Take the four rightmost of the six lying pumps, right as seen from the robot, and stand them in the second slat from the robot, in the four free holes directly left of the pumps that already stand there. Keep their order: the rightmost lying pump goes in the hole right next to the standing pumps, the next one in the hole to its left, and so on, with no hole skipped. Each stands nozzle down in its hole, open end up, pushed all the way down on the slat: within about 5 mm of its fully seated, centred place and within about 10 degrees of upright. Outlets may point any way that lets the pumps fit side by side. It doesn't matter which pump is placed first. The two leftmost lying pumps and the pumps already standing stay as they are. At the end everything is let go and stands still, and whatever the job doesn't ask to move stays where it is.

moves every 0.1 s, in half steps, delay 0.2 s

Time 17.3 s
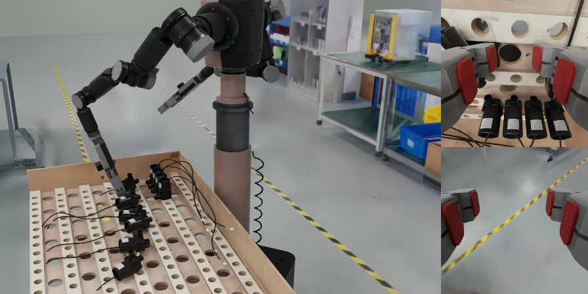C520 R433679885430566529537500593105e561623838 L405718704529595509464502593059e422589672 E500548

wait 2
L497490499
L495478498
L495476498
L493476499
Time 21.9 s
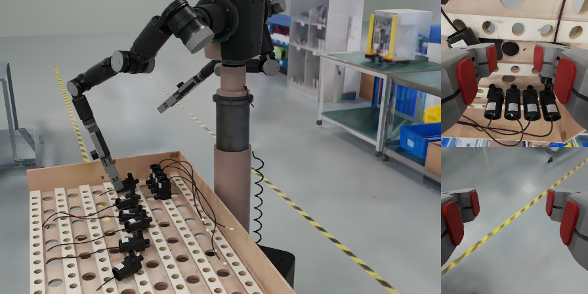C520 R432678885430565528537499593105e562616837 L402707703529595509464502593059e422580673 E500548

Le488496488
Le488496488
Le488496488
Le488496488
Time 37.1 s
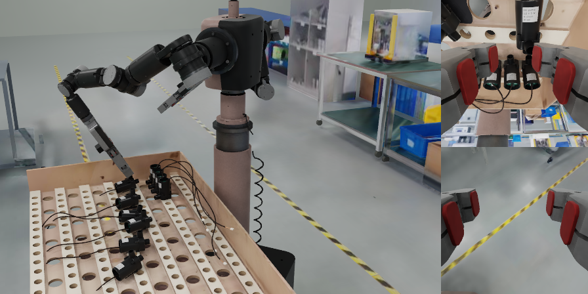C520 R432678885430565529537500593106e553644844 L409700720545587521463497593059e414593673 E500548

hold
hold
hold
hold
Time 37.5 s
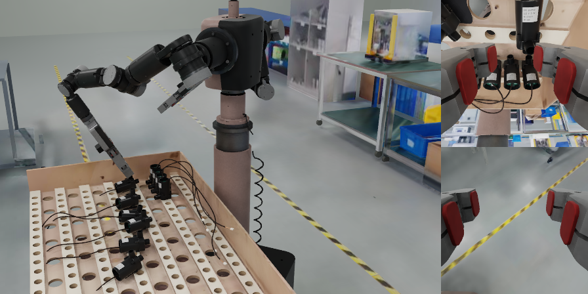C520 R432678885430565529537500593106e553644844 L409700720545587521463497593061e414593673 E500548

hold
hold
hold
hold
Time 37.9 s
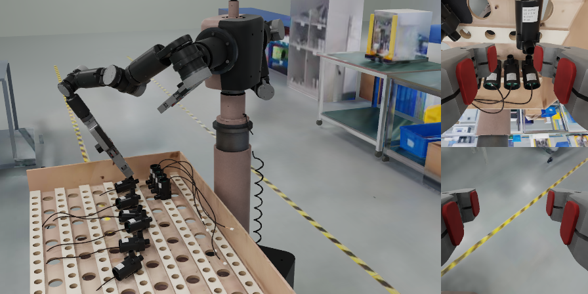C520 R432678885430565529537500593106e553644844 L409700720545587521463497593059e414593673 E500548

hold
hold
hold
hold
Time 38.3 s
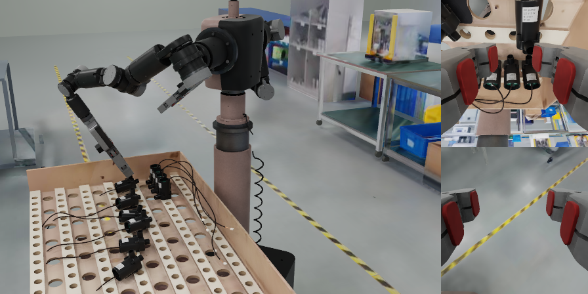C520 R432678885430565529537500593106e553644844 L409700720545587521463497593059e414593673 E500548

hold
hold
hold
hold
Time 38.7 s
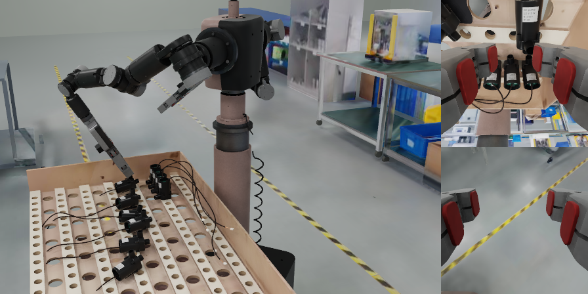C520 R432678885430565529537500593106e553644844 L409700720545587521463497593060e414593673 E500548

hold
hold
hold
hold
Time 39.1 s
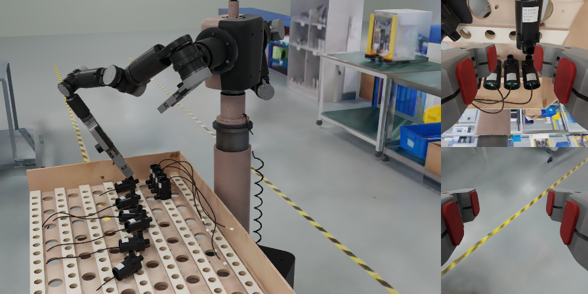C520 R432678885430565529537500593106e553644844 L409700720545587521463497593060e414593673 E500548

hold
hold
hold
hold
